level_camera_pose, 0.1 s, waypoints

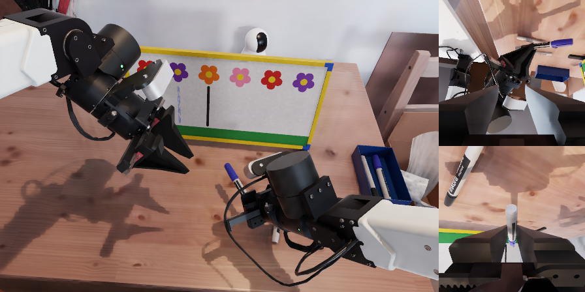R 69 505 298, -37 73 58, -89 -10 -45, 12. L -46 372 287, 72 67 -21, 12 17 98, 33. Camera 586, 2 76 65, 100 -3 0
R517626324463573558411490455012 L489593322572567479512517598033

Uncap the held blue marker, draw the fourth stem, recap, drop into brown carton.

R517621323448568551422488438000 L489593322572567480512517598034
